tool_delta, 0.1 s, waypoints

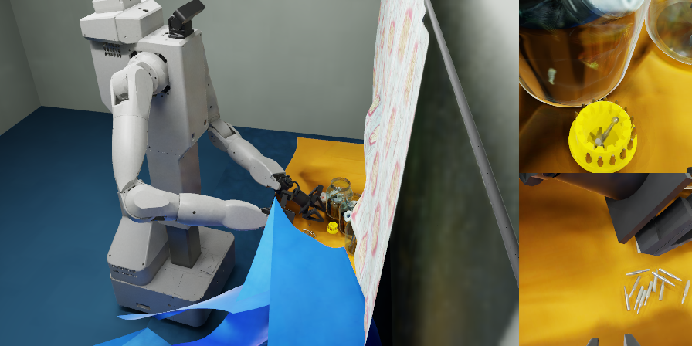R 112 1155 1380, 38 57 73, 88 1 -47, 11. L 263 1226 1482, 79 57 -22, -26 0 -96, 72. Base. Camera 1303, 0 56 83, 100 0 0

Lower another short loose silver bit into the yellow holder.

R500500500501500499499 L506501481500497500501 B500500500
